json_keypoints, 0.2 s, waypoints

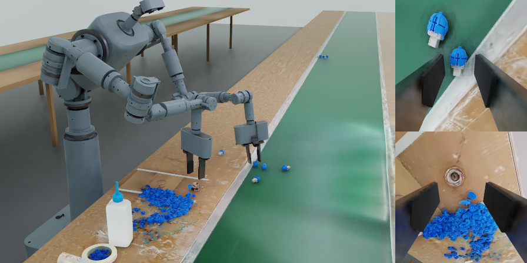R 431 -138 86, -1 -1 -100, 87 -49 0, 61. L 598 207 27, 16 -6 -99, -82 -56 -10, 40. Camera 987 -1685 865, -31 89 -34, 94 33 0
{"right": {"points": [431.6, -137.3, 206.3, 395.5, -118.2, 86.4, 466.2, -157.8, 86.2]}, "left": {"points": [578.7, 213.9, 145.5, 573.4, 190.2, 24.3, 622.6, 223.6, 30.3]}}

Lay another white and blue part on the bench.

{"right": {"points": [430.2, -136.8, 204.1, 393.4, -117.4, 84.3, 464.8, -157.5, 83.9]}, "left": {"points": [578.5, 213.8, 143.4, 573.6, 190.0, 22.1, 622.2, 224.2, 28.2]}}
